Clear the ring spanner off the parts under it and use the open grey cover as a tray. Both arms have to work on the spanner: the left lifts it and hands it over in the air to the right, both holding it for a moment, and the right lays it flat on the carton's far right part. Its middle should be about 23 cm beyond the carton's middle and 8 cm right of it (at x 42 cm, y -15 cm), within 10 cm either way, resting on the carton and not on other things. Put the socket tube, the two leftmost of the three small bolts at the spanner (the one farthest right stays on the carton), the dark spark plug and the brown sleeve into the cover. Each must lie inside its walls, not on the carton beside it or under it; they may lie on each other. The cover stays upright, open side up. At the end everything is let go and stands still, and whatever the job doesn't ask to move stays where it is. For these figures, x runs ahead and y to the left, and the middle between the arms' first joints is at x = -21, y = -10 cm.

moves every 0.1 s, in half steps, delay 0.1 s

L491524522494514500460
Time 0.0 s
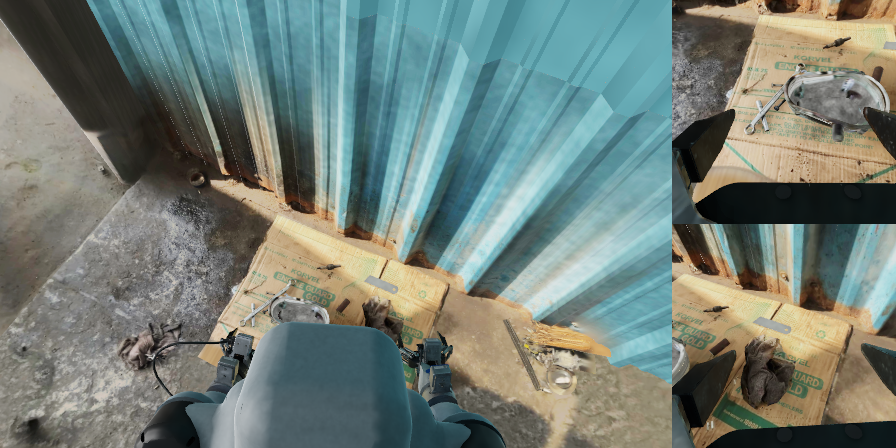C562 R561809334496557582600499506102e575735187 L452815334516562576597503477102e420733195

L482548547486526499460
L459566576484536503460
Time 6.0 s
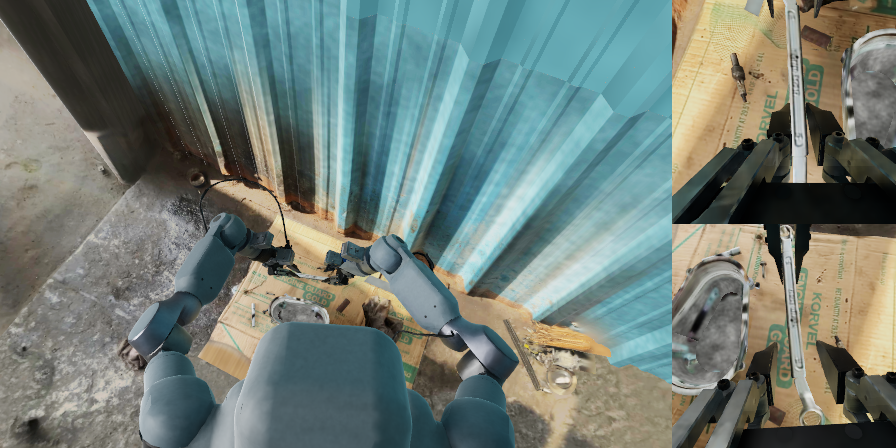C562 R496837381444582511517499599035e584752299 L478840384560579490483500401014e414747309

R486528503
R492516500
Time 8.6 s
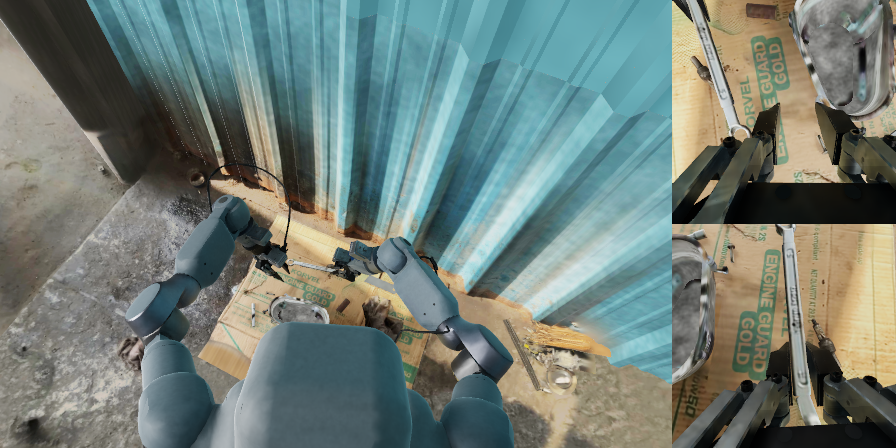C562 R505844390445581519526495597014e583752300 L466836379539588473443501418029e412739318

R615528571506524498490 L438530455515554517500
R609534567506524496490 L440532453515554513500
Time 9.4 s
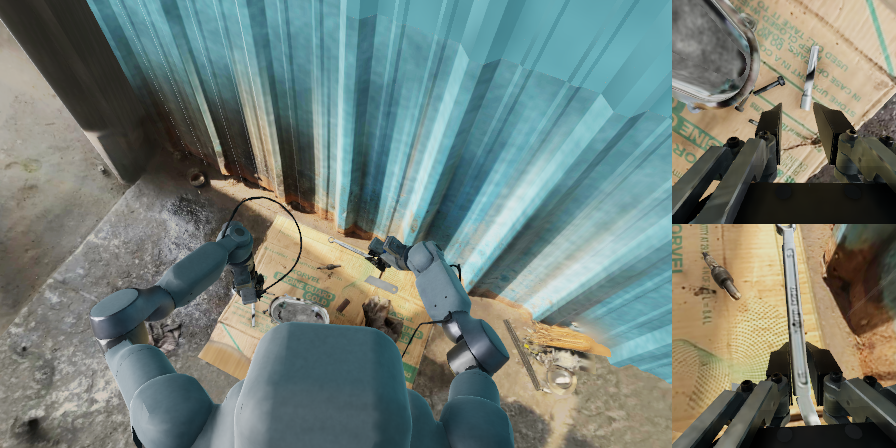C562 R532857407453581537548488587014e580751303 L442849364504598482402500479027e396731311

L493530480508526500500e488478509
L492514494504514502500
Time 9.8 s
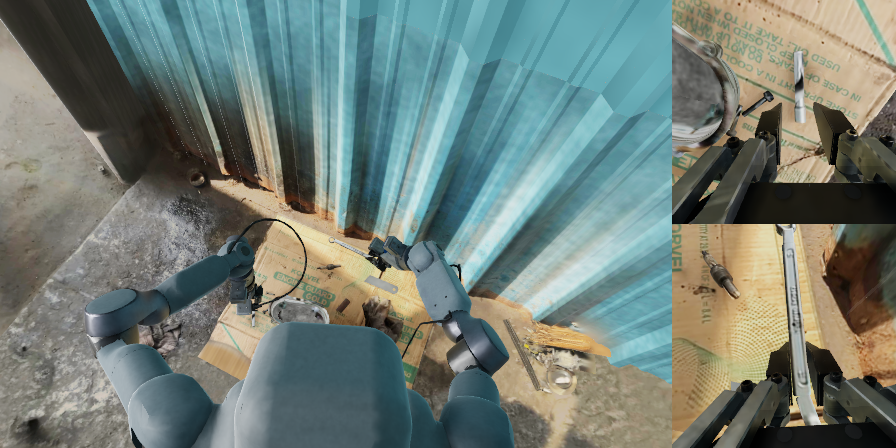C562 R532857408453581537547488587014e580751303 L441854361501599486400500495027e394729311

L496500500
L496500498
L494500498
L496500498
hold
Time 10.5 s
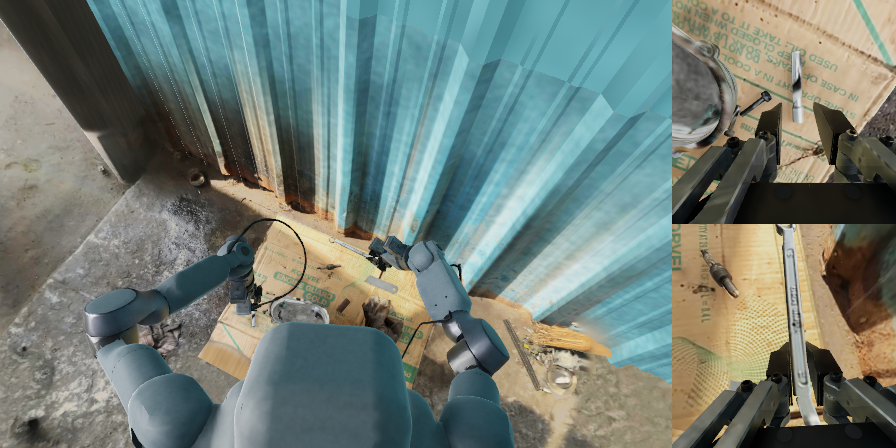C562 R533857408454581536547488587014e580750304 L440854361501599486400500495027e394729311

hold
R500520500 L500524496500498500500
R500540500 L498546490500496500500
R500548498 L497556484498494500500
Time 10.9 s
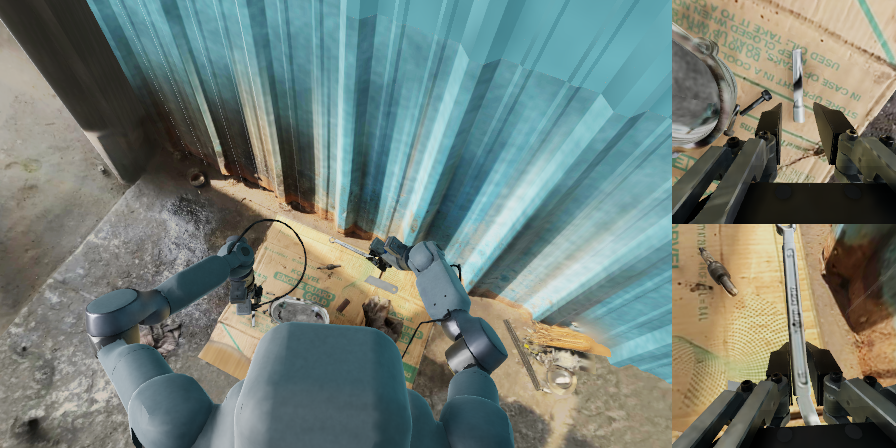C562 R533859408453580537547487587014e578750305 L440856361501599487400500494027e395730311

R504544496 L495554484e521504517
R508530498 L496536494e515492521
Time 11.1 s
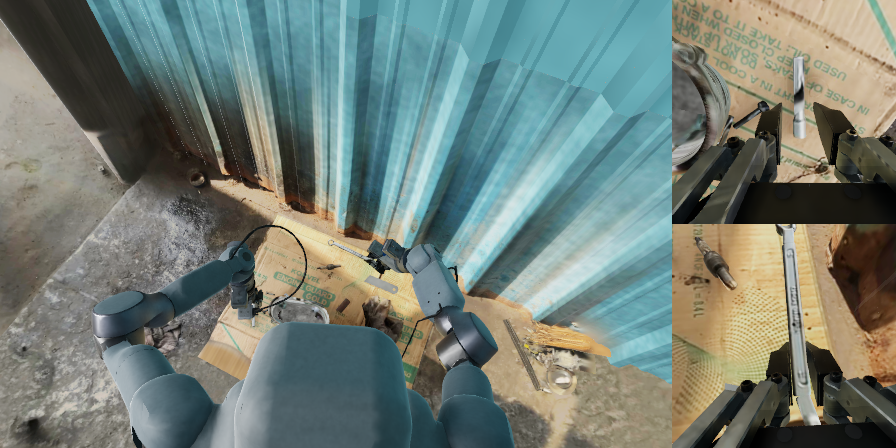C562 R532863408453580536547488588014e573749308 L441862359502599486400501492027e397732311

R506520498 L492518498
R504510500500502500516 L498506504502498502473
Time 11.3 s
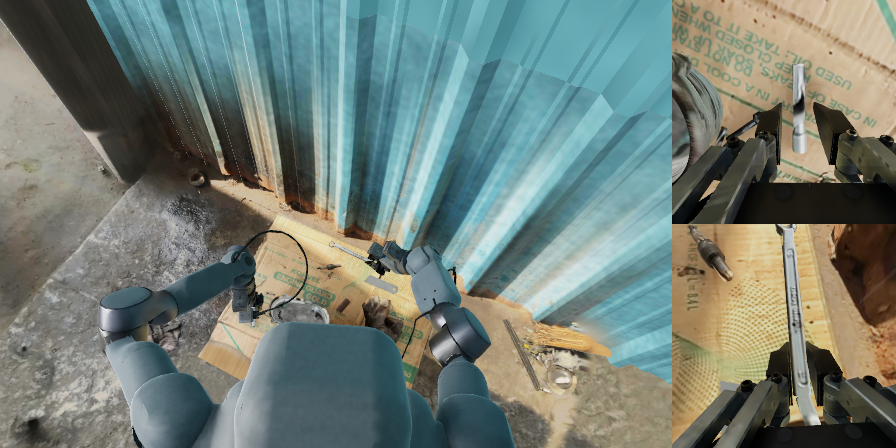C562 R533866408453581536547488587014e570748310 L440865358501599485400500492027e398731313

R500504500500502500516 L502504502502498500473
R498502500500500500514 L504502500500500500483
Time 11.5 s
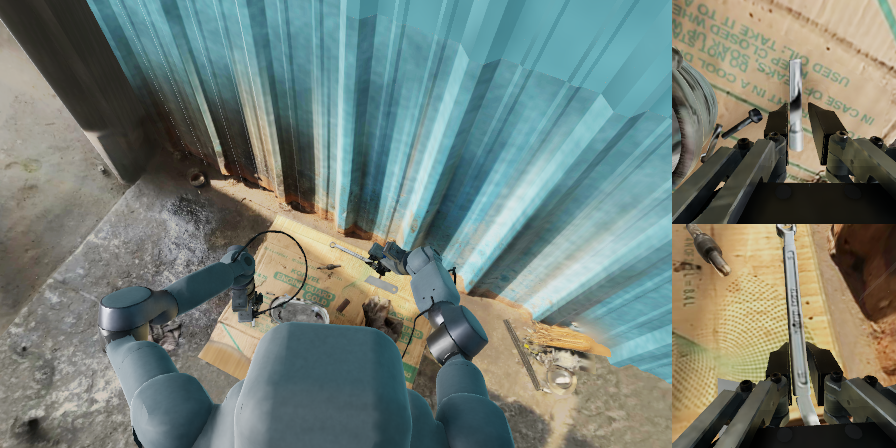C562 R533866408454581537547488587019e569748311 L439865358501599486400500491015e398731314

R498502498500500500505 L502502498500500500489
R500502498 L502502498500500500489
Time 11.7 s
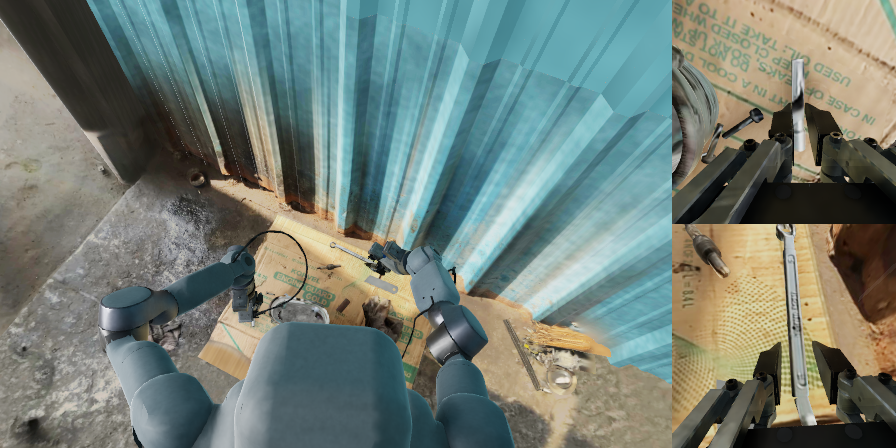C562 R533866408454581537547488587028e569748311 L440865358501599486400500491012e398731314

R498504496 L502502498500500500489
R502506494
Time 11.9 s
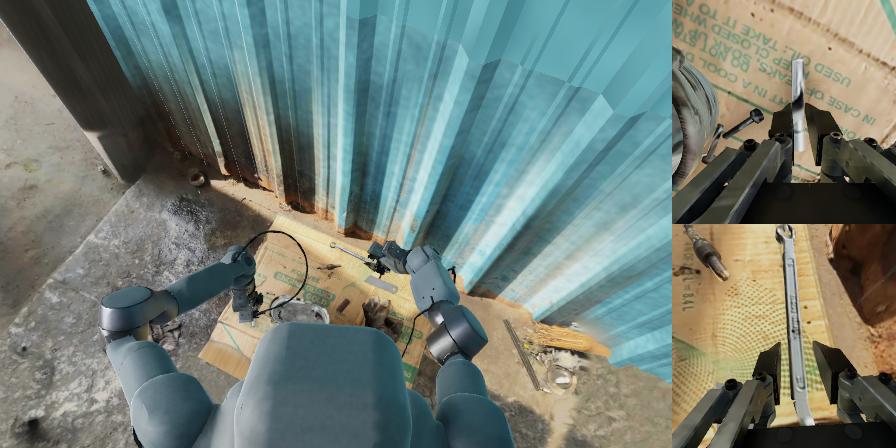C562 R533866408454581537547487587028e569748311 L440865358501599486400500491012e398731314

R490480492501486488500
R478452491505470478500
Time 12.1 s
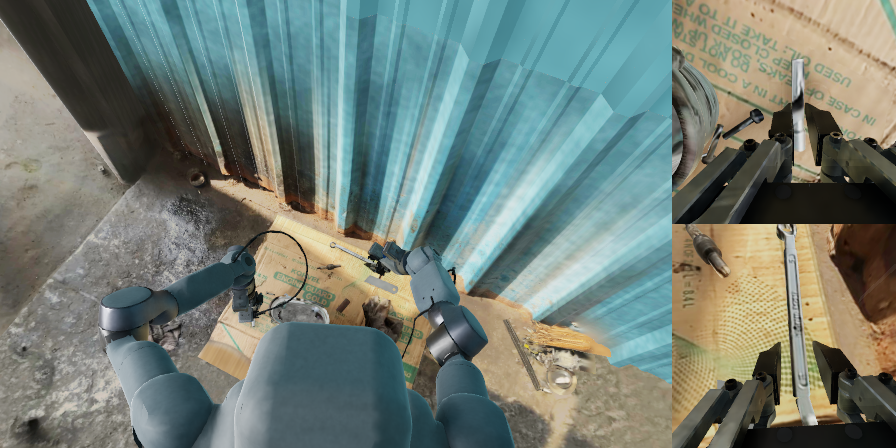C562 R533866407455582536546487588028e571748310 L440865358501599486400500491012e398731314

R435440487515456473500 L502478500e491472514
R401450481519448471500 L502454500e479456515
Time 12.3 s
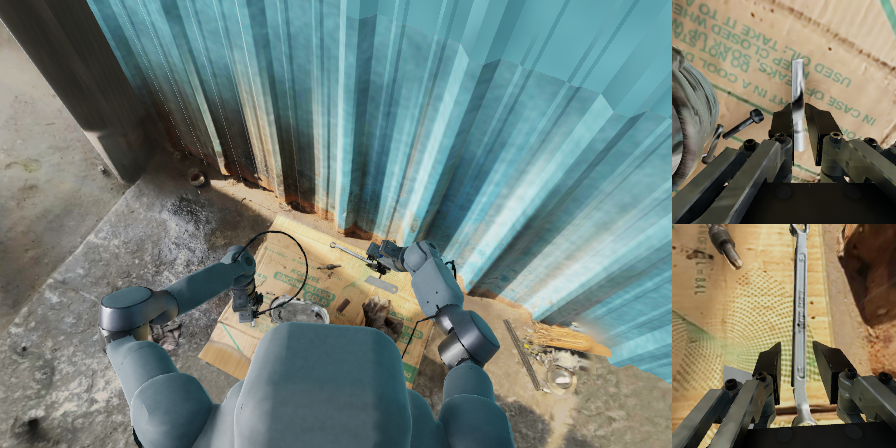C562 R532862406459585533534481592028e576749307 L440865358501599486400500491012e398730314

R382472465521446471500 L496428506
R384484463523448473500 L498418506
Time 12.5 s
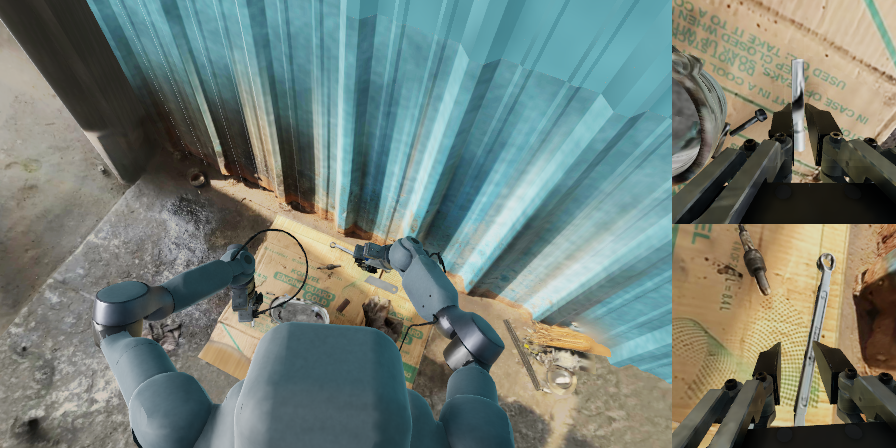C562 R523858404463588531515472595028e578749306 L440860357501599486400499491012e395726315

R404490468519460481500 L504430504
R423494474515470487500e494494510 L508442510
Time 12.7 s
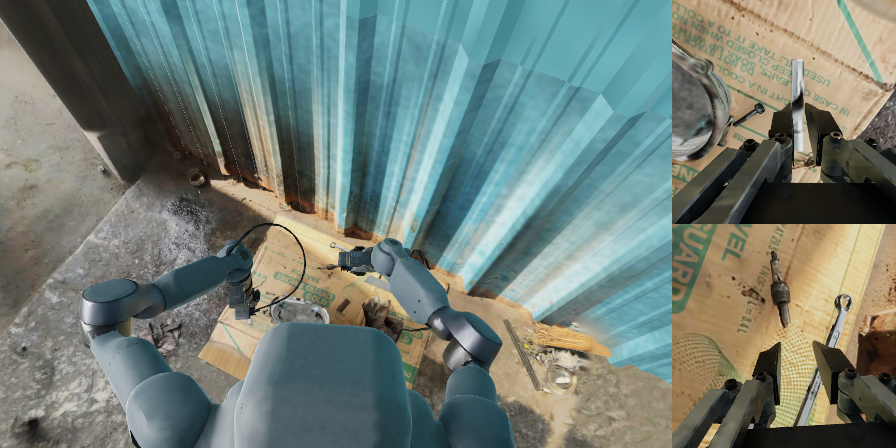C562 R513857401466588532496464593028e577749306 L439853357500599485400499491012e392722314

R465496488508484494500e502492510 L508466510e490472508
R488496497502494498500 L504482510e498480510
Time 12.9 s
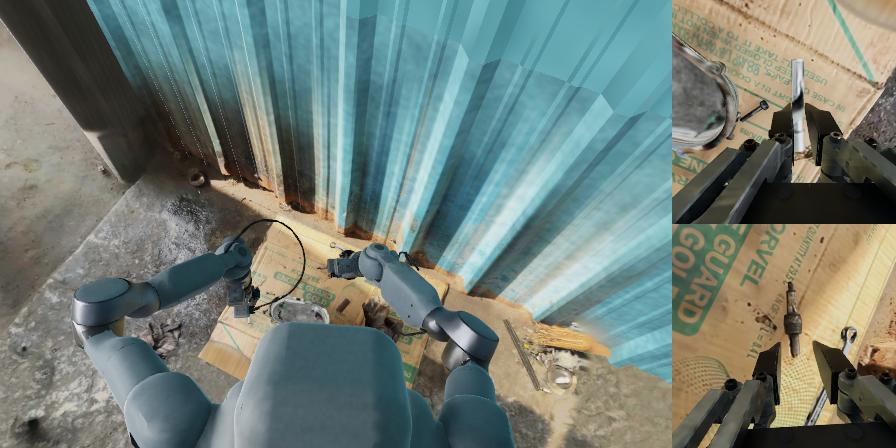C562 R506857398466588533487461591028e577749307 L439848357500599486400499491012e390720314

R502496504 L500496504
R502498504
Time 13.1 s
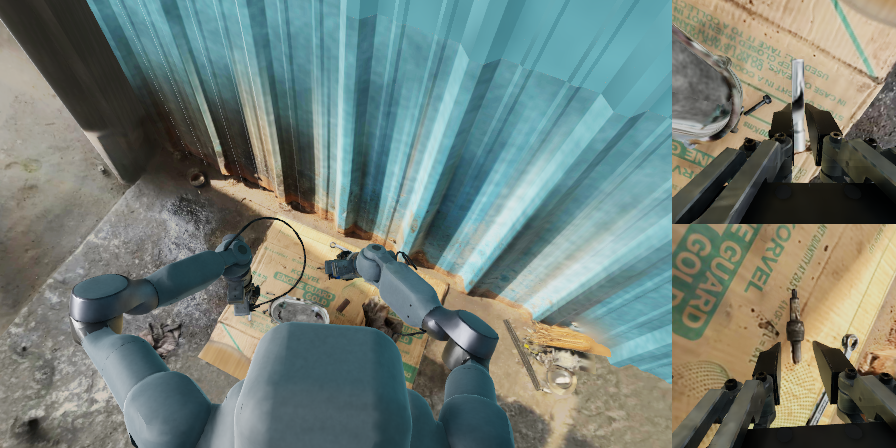C562 R506857398466588533485460591028e577749307 L440847358501599486400499491012e390718315

R502498504 L500498504
R502498504 L500498504
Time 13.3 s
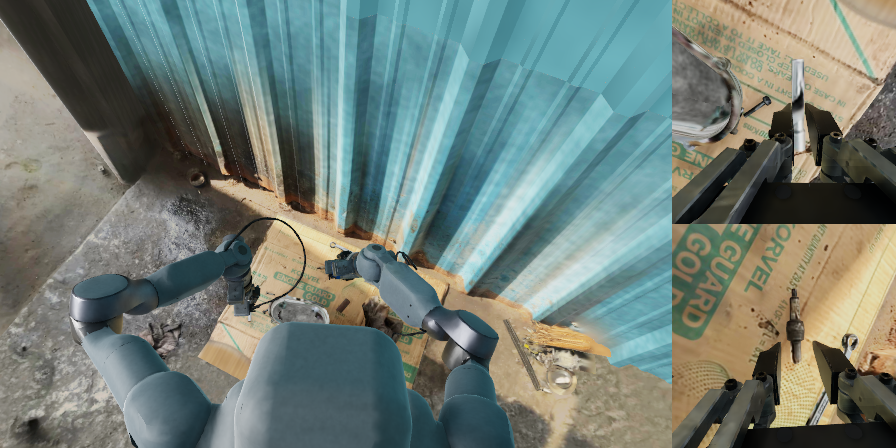C562 R506857398466588533485460591028e577749307 L440847358501599486400499492012e390718315

L500498504
hold
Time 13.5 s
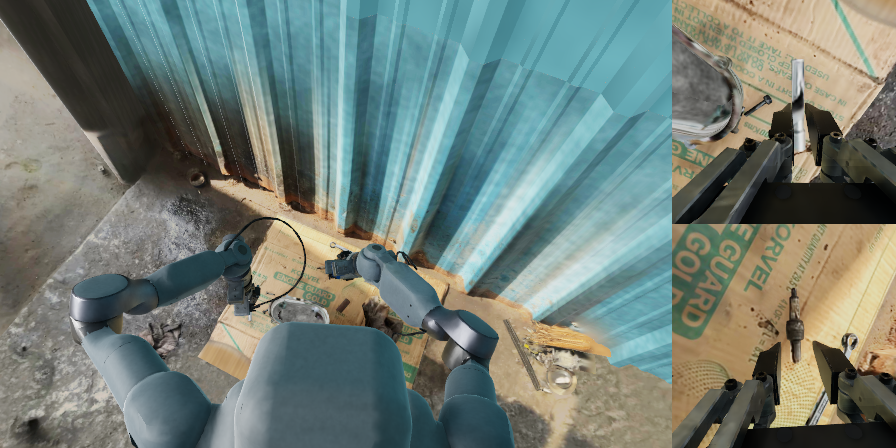C562 R506857398466588533485460591028e577749307 L440847358501599486400500491012e390718315

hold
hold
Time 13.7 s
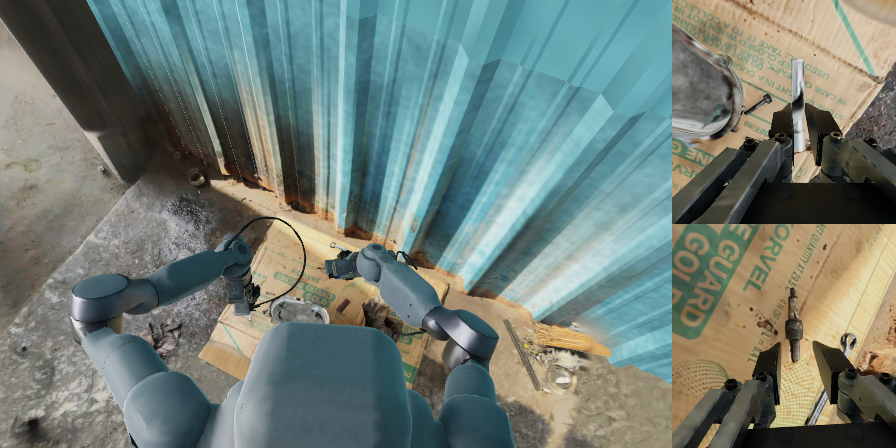C562 R506856398466588533485460591028e576749307 L440847358501599486400500491012e390718315

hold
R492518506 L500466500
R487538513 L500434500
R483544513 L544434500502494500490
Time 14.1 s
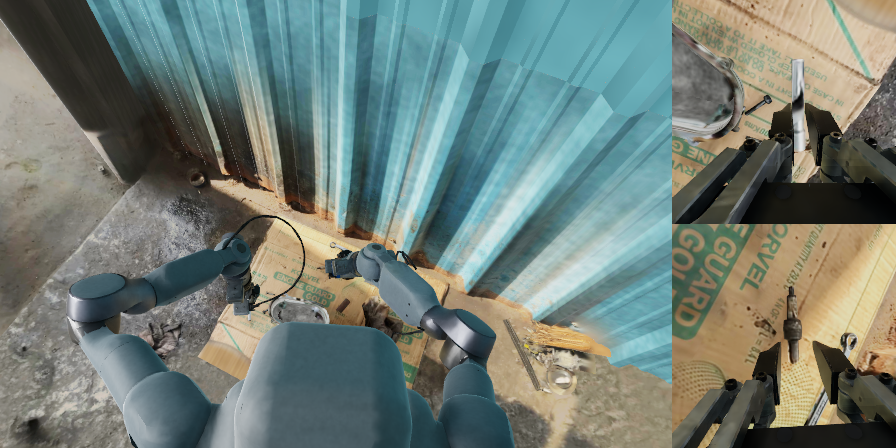C562 R505858400466588533485460590028e574749308 L439843358500599486400499491012e389716315

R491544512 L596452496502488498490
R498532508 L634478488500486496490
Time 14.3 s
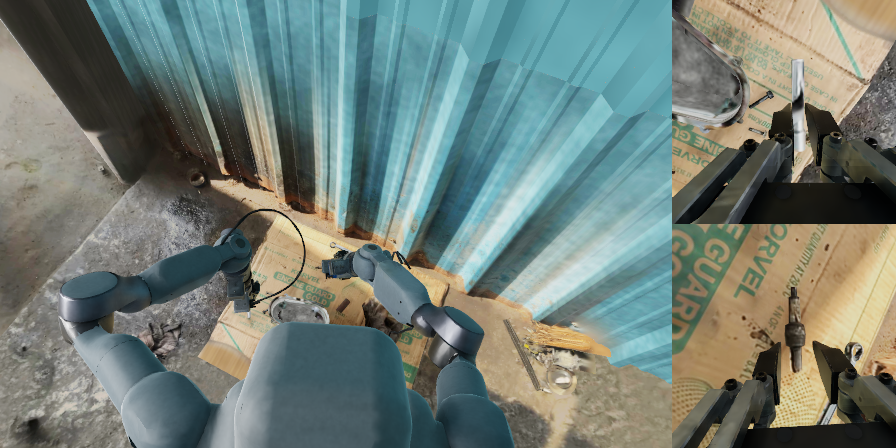C562 R503862401466588533486460590028e568749310 L444838357500599486401498487012e388714316

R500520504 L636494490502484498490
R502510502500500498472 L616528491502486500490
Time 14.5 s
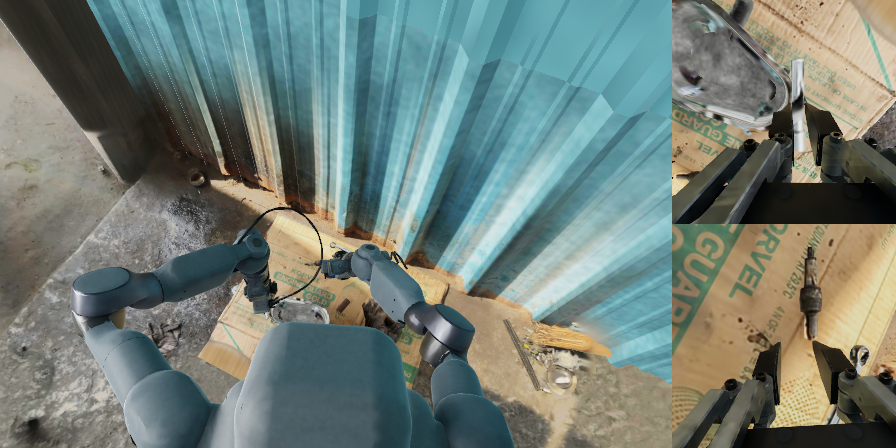C562 R502865402466588533486460591028e564749311 L457836356502599486402499481012e393717319

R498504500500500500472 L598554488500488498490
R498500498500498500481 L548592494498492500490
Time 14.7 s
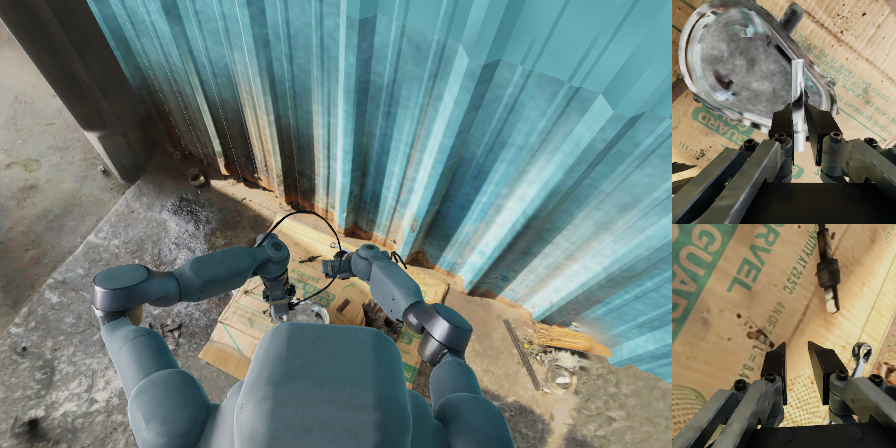C562 R503866402467588533486460591011e564749311 L469839355503599487403500477012e400721322

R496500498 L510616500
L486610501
